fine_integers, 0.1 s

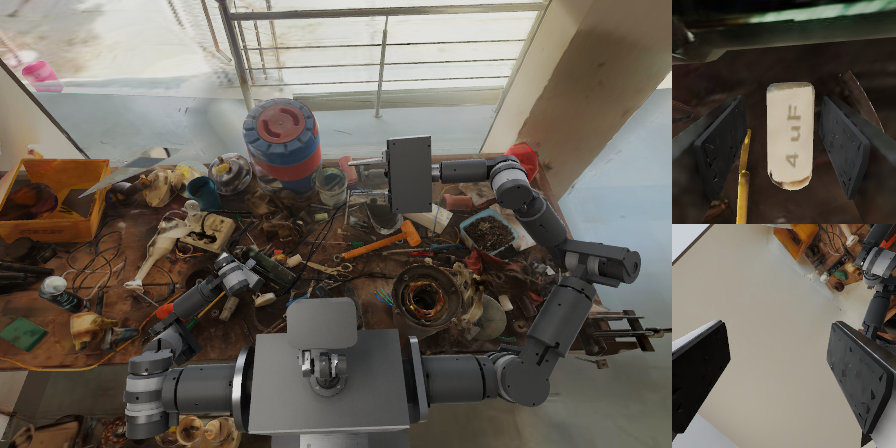R 381 -74 625, 11 98 -17, -66 -6 -75, 55. L 428 307 29, 29 3 -96, -57 -80 -20, 42. Camera -109 -31 1226, 53 1 -85, -3 -100 -3
38096,-7363,62479,-16174,6998,4278,5548,42786,30661,2910,-28417,9446,-4050,4238

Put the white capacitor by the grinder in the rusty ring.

38096,-7363,62478,-16171,7007,4285,5578,42769,30669,2468,-28417,9453,-4037,0
